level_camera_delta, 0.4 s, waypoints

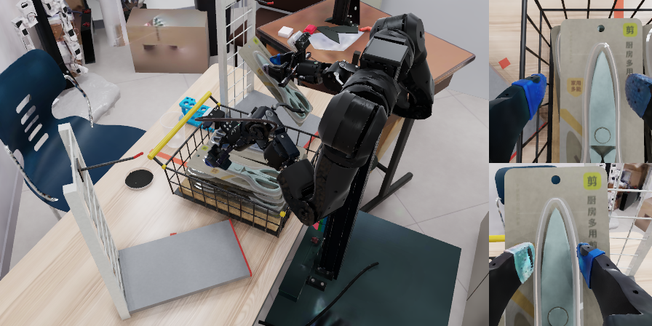R 66 661 1008, -85 15 51, 51 -1 86, 35. L -73 780 781, -58 77 28, 44 1 90, 65. Camera 965, 0 72 69, 100 0 0

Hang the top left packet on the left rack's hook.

R521469513524505538479 L506503513499500498499
